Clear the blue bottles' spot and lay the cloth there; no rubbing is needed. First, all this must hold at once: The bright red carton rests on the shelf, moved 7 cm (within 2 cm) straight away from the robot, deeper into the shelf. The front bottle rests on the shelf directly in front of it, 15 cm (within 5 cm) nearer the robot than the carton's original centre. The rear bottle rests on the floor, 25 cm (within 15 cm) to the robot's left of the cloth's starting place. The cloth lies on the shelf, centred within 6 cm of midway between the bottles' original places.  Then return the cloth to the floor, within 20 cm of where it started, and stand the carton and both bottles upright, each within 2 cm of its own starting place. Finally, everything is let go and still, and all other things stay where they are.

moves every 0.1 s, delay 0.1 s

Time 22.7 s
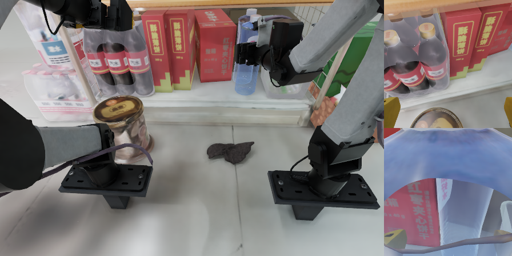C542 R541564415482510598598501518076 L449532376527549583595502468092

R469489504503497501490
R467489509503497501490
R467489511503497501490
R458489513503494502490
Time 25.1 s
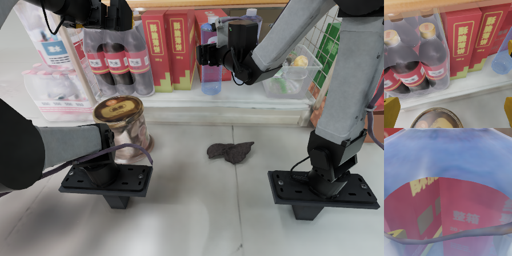C542 R510564417467508594595501533076 L449532377527549583595502468093

R498507499
R499508499
R499507499
R499507499
R499507499
R500507499
R500507498
R500507498
R500506499
R500506499
R500506499
R500506499
R500506499
R500506499
R500506499
R500505499
R500505499
R500505499
R500504499
R500504499
R500504499
R500504499
R500504499
R500504499
R500504499
R500504499
R500504499
R500504499
R500504499499499500518
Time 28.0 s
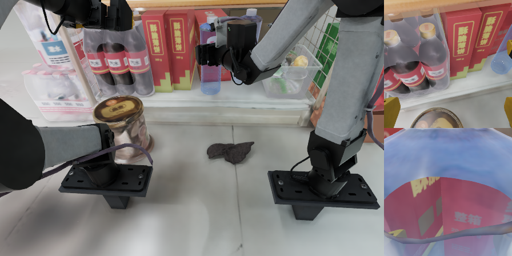C542 R510564417467508594594501533076 L449532377527549583595502468093

R500504499499499500518
R500504499499499500516
R504489500502502502500
R507483502504503503500
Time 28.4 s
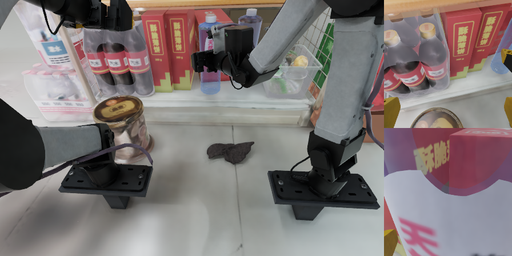C542 R508570416464514592593500536093 L449532377527549583595502468093

R507483502504503503500
R506484502504503503500
R506484502504503503500
R510483488503502502500
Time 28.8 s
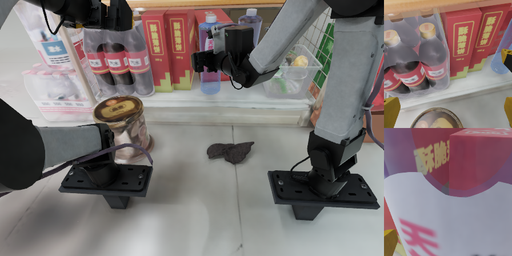C542 R508570416464514592593500536093 L449532377527549583595502468093

R514483474503502502500
R513487476502502501500
R512491474
R513494470
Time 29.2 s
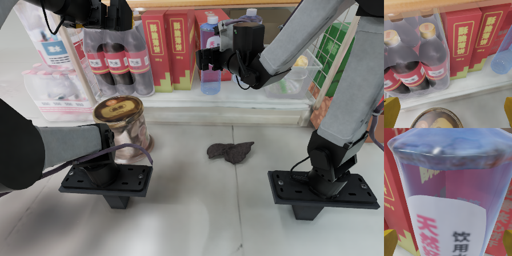C542 R512565409465511593594500535093 L449532377527549583595502468093

R511496475
R521495485
R531499492
R536501493
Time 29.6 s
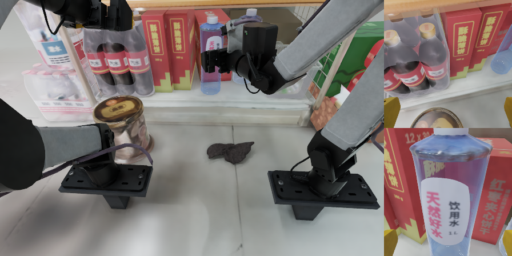C542 R517563401466510593594500534093 L449532377527549583595502468093

R537498496501499501500
R536499496
R534501496500496500500
R533500499501495500500
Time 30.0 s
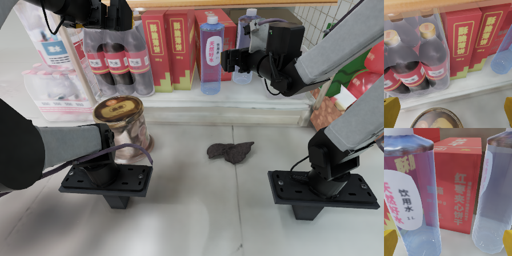C542 R533563400470509595595502530093 L449532377527549583595502468093

R532500501500495500500
R529501501500494499500
R516499499500494499500
R509501504500494499500
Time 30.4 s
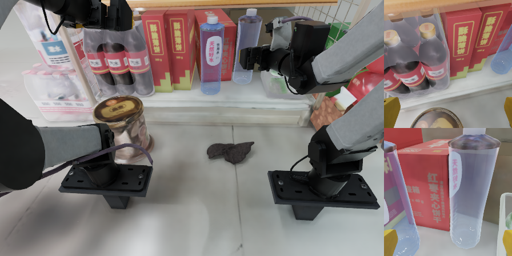C542 R546562401471508595596503529093 L449532377527549583595502468093

R507502509500495499500
R509502514500496499500
R507499516500497500500
R506493516502497500500
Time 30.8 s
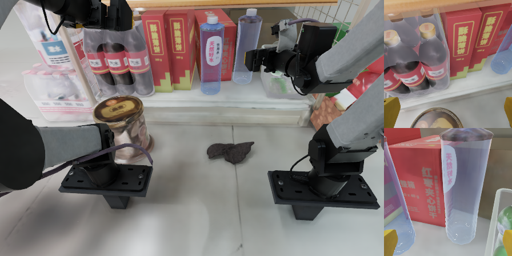C542 R549564402468511594595503532093 L449532377527549583595502468093

R506491515503498500500
R506493514502498499500
R506494514
R506493514
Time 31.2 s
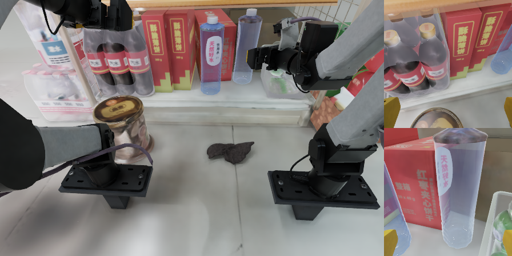C542 R551564405467510594594504533093 L449532377527549583595502468093

R505495513
R504495510
R503496509
R502495508
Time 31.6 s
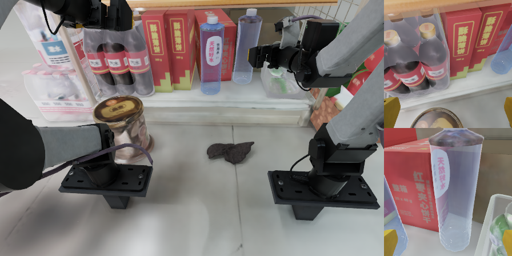C542 R552563407466510594594503533093 L449532377527549583595502468093

R502496508
R502496508
R502496508
R502496506
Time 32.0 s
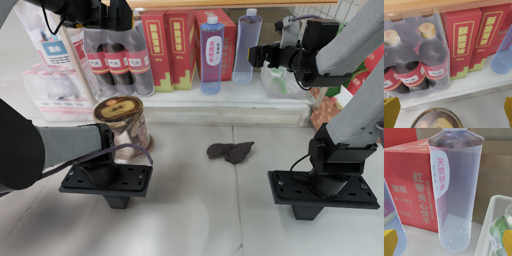C542 R552563408466509594594503534093 L449532377527549583595502468093

R501498503
hold
hold
hold
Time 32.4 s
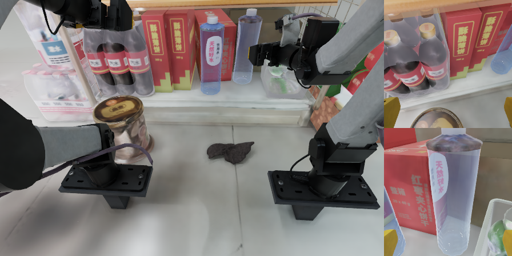C542 R552563409466509594594502534093 L449532377527549583595502468093

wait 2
R497502512
R494504524499500500500
R491507531
R489507532498501500500
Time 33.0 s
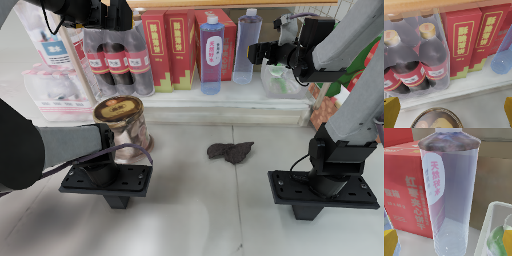C542 R552564414465510593594503534093 L449532377527549583595502468093

R487505532
R488504531
R492504521
R492505517
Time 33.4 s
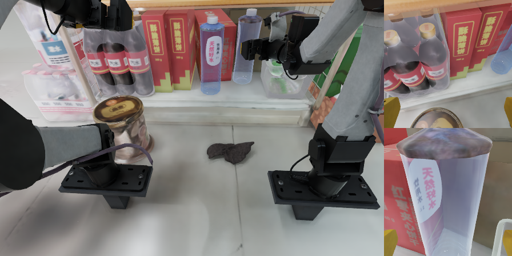C542 R549565424465510593594502535093 L449532377527549583595502468093

R491503516
R490503517
R491504513
R493504511
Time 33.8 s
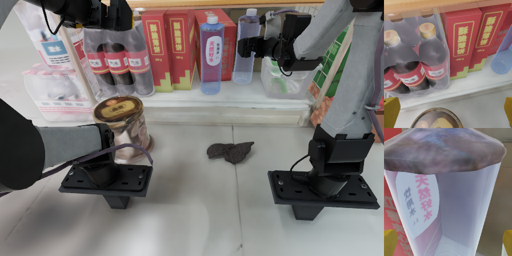C542 R547565430465510593594502535093 L449532377527549583595502468093

R493504509
R493504509
R493504508
R493504508
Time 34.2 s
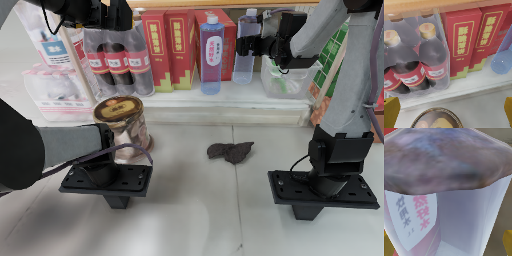C542 R546565433465510593594502535093 L449532377527549583595502468093

R493504508
R493504506
R494505503
R495505501
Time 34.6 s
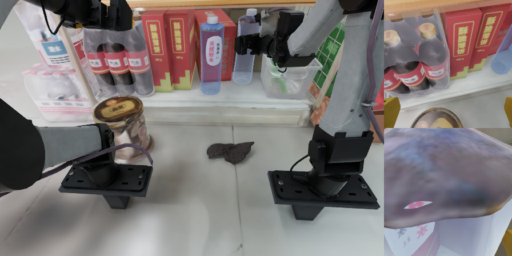C542 R546565436465510593594502535093 L449532377527549583595502468093

R495505500
R495504500
R495504500
R496504500
R499503500
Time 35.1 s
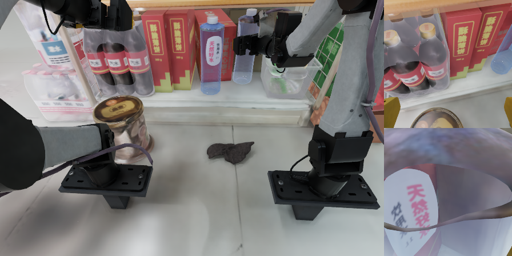C542 R544565436466510593594502534093 L449532377527549583595502468093

hold
hold
hold
hold
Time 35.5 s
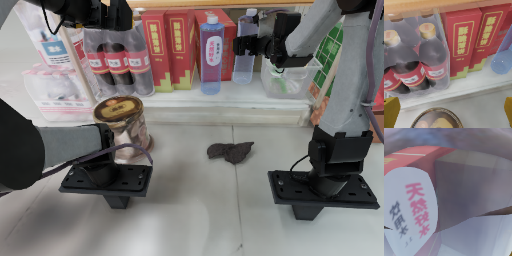C542 R545566436467511594594502533093 L449532377527549583595502468093

R499500500499499500460
R499500500499499500460
R501500500500500499460
R501500500500500499460
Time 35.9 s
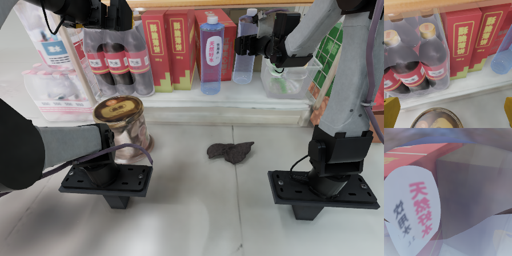C542 R544566436466511593594503534076 L449532377527549583595502468093

R501500500500500500460
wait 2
R502492498502500500490
R502485497505500501490
R501485497504500501490
R500486497504499501490
R500486497504499501490
R500486497504499501490
R500486497504500501490
R500486497504500501490
R500486497504500501490
R500487497504500501490
R501487482504500501490
R503486468503500501490
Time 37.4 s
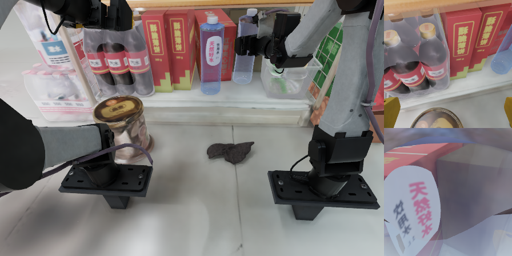C542 R544566435466511593594503534076 L449532377527549583595502468093

R504486459
R505485458503500501490
R504485473504500501490
R502484474504497501490
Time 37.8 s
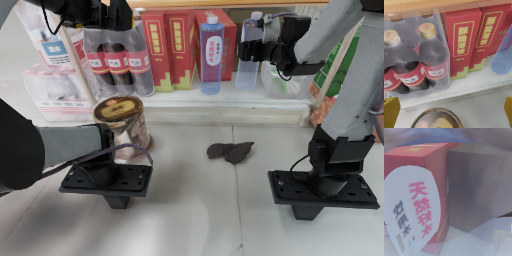C542 R545566421466512593594503534076 L449532377527549583595502468093

R501483470504495501490
R499483463504494501490
R495483461505491500490
R492483460505488500490
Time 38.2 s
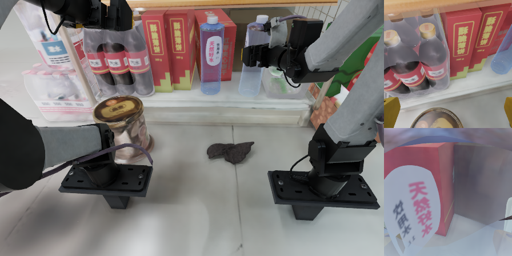C542 R546566410464513592593504536076 L449532377527549583595502468093

R490482459505487500490
R490482470506488500490
R489482470507487500490
R489482467507487500490
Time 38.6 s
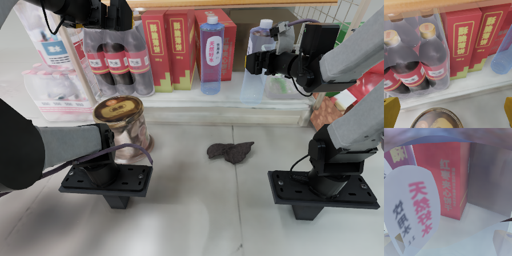C542 R545566397456514589590506543076 L449532377527549583595502468093

R488482459506486499490
R488481469507487499490
R481478472509484499490
R475473474512482499490
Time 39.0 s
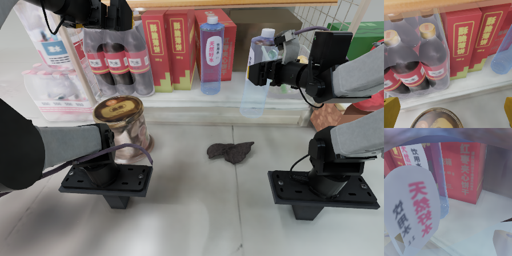C542 R543568385448518584585510551076 L449532377527549583595502468093

R472475470512480499490
R463480473510477499490
R455484477509475499490
R457484482509477499490
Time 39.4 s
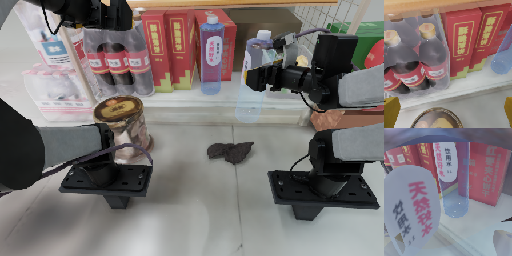C542 R536567376436515576577509563076 L449532377527549583595502468093

R457487484508477499490
R457490486508478499490
R461490488507480500490
R460489487507479500490
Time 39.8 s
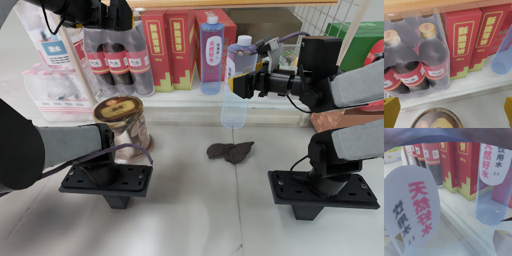C542 R523568370422515561562509578076 L449532377527549583595502468093

R457489487507478501490
R460487489508479501490
R458484489508478502490
R455481490510478503490
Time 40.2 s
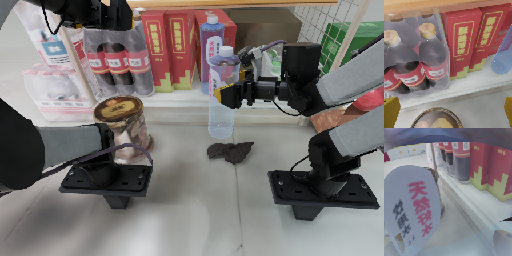C542 R513573364412517545547511588076 L449532377527549583595502468093

R457476493511479504490
R455476493511478504490
R454479493511478505490
R454481493510478505490
